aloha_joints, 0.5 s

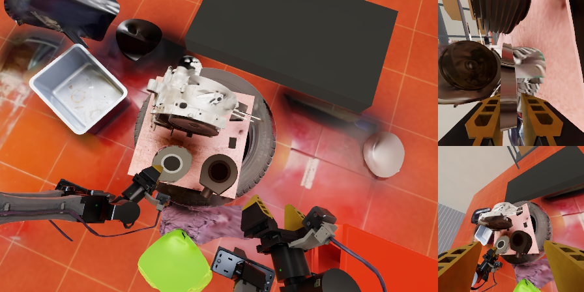R joints -5 49 76 -60 -29 21, 228 -250 367, 77 42 -48, 10 -83 -55, 92. L joints -74 79 19 21 -49 59, 201 72 86, 87 -28 -42, -40 13 -91, 21. Camera 212 -136 834, 19 7 -98, 37 -93 0
[-1.284, 1.381, 0.332, 0.368, -0.851, 1.027, 0.23, -0.092, 0.858, 1.323, -1.048, -0.513, 0.374, 0.99]

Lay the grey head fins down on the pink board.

[-1.264, 1.752, 0.253, 1.157, -0.940, 1.234, 0.00, -0.091, 0.879, 1.292, -1.132, -0.518, 0.364, 1.00]
